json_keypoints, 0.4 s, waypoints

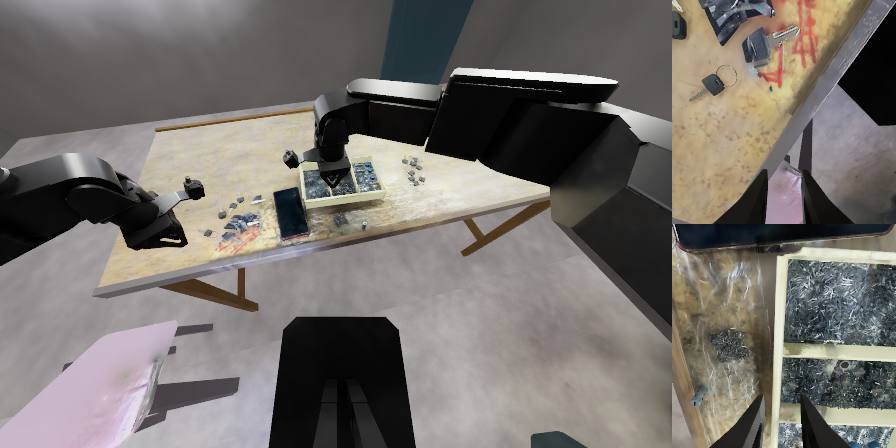R 570 38 106, 1 1 -100, 97 23 1, 22. L 393 359 119, 0 0 -100, -74 -68 0, 20. Base. Camera 220 27 478, 51 0 -86, 0 -100 0
{"right": {"points": [568.8, 37.0, 226.3, 549.2, 33.0, 106.1, 590.0, 42.5, 106.4]}, "left": {"points": [392.4, 358.1, 238.8, 378.0, 344.9, 118.7, 407.5, 372.1, 118.9]}, "base": [0.0, 0.0, 0.000]}

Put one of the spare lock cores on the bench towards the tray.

{"right": {"points": [568.7, 37.0, 226.5, 548.5, 33.0, 106.3, 590.5, 42.9, 106.7]}, "left": {"points": [392.5, 357.9, 238.7, 377.4, 344.5, 118.6, 407.9, 372.4, 118.8]}, "base": [13.8, -14.3, 0.002]}
